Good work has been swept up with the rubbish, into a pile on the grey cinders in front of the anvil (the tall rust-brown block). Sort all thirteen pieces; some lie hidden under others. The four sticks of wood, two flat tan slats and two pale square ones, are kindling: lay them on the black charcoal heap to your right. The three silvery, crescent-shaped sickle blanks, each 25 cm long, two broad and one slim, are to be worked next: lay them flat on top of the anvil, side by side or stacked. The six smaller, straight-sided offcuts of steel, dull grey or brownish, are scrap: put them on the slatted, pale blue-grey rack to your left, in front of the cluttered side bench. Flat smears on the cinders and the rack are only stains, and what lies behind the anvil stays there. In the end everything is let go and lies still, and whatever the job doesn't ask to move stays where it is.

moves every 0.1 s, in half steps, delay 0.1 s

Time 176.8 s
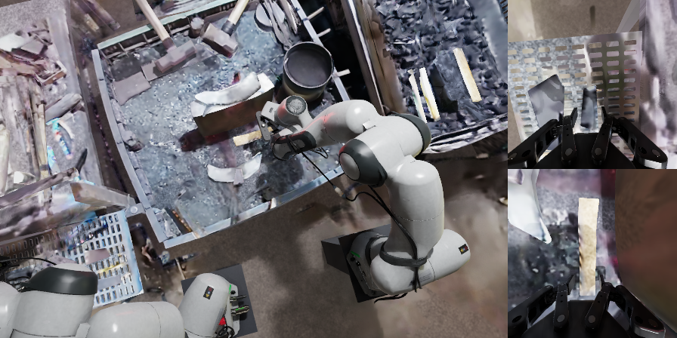C579 R529825357483598507468487594048e586672297 L312767213495600498474501597056e421644209

R502500500500500500460
R502500500500500500466
R502500500500500500466
R502500500500500500466
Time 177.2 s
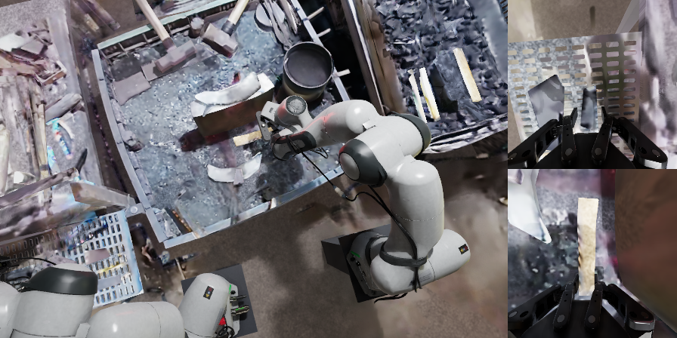C579 R529825358483598507468487594034e586672297 L312767213495600498474501597056e421644209

hold
hold
hold
hold
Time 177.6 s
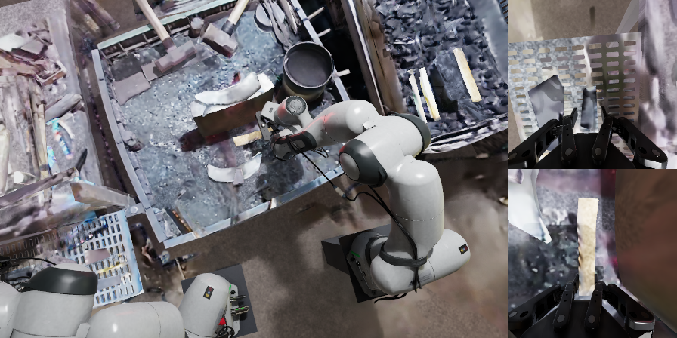C579 R529824358483598508467487594034e586672297 L312767214494600498474501597056e421644209

R506462488
R510424478
R517390460490500496490
R523362441484498494490
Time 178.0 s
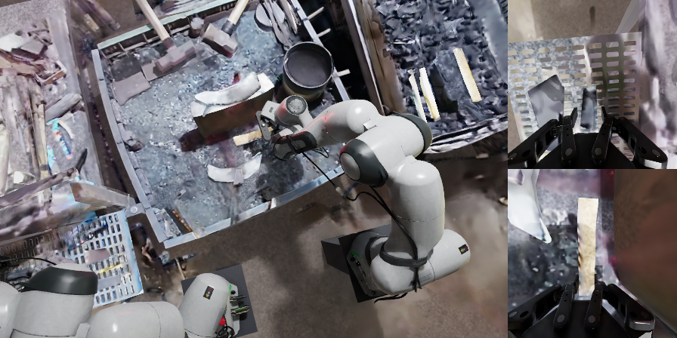C579 R529822358483598508468487594034e587670296 L312767214494600498474501597056e421644209

R530348423478498492490
R534346415476498491490
R530386427480498492490
R521428444486500496490
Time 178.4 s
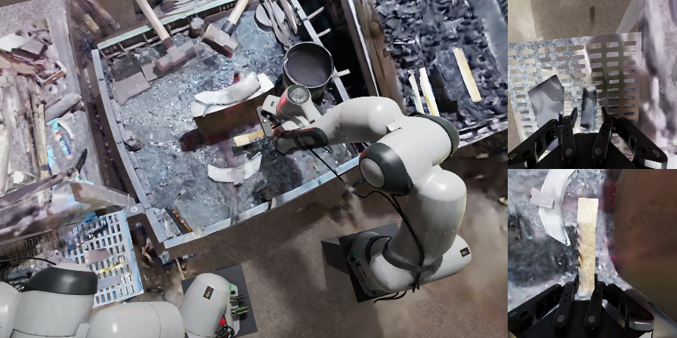C579 R532804352486599500466495594034e593657291 L312767214494600498474501597056e421644209

R511464458492500500490
R503488466492500502490
R499492472492500502490
R498490478494502502490
